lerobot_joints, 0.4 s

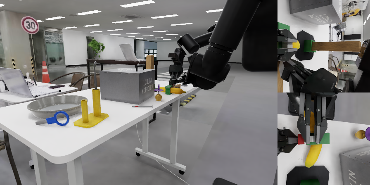R joints -69 -54 92 -104 -26 31 47, 412 -153 52, -3 42 -91, 100 9 1, 0. L joints -23 4 -80 -83 34 -3 81, 398 -106 71, 96 9 -27, 9 -100 -1, 14. Camera -48 826 240, 59 -78 -23, -80 -60 0
{"right_j1.pos": -69.3, "right_j2.pos": -54.0, "right_j3.pos": 92.5, "right_j4.pos": -104.3, "right_j5.pos": -25.5, "right_j6.pos": 30.7, "right_j7.pos": 46.5, "right_grip.pos": 0, "left_j1.pos": -23.5, "left_j2.pos": 3.6, "left_j3.pos": -79.9, "left_j4.pos": -82.9, "left_j5.pos": 34.4, "left_j6.pos": -2.8, "left_j7.pos": 81.0, "left_grip.pos": 13}

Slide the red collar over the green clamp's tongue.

{"right_j1.pos": -70.0, "right_j2.pos": -56.5, "right_j3.pos": 92.5, "right_j4.pos": -104.3, "right_j5.pos": -25.3, "right_j6.pos": 28.9, "right_j7.pos": 48.1, "right_grip.pos": 38, "left_j1.pos": -23.6, "left_j2.pos": 4.2, "left_j3.pos": -80.1, "left_j4.pos": -83.9, "left_j5.pos": 34.6, "left_j6.pos": -2.5, "left_j7.pos": 80.9, "left_grip.pos": 27}
